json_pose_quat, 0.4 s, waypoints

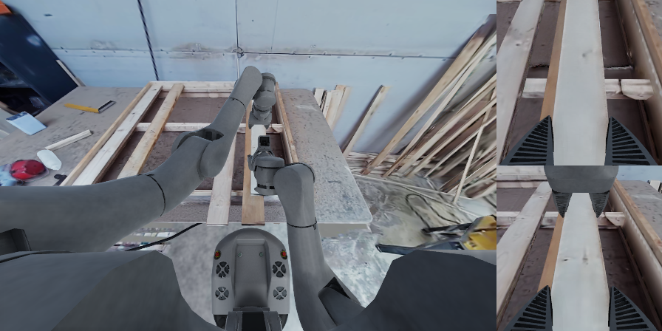R 486 -34 145, 72 -1 -69, -2 -100 0, 83. L 705 -38 144, 51 -1 -86, -2 -100 0, 82. Base. Head 0 54. Camera 58 23 667, 59 -1 -81, 0 -100 0
{"right": {"position": [0.486, -0.034, 0.145], "rotation": [0.004, 0.920, -0.010, 0.392], "gripper": 0.083}, "left": {"position": [0.705, -0.038, 0.144], "rotation": [0.001, 0.965, -0.010, 0.262], "gripper": 0.082}, "base": [0.000, 0.000, 0.000], "head": [0.000, 0.943]}

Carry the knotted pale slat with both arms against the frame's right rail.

{"right": {"position": [0.486, -0.033, 0.145], "rotation": [0.003, 0.920, -0.011, 0.393], "gripper": 0.054}, "left": {"rotation": [0.002, 0.965, -0.010, 0.263], "gripper": 0.054}, "base": [0.007, -0.018, 0.000]}
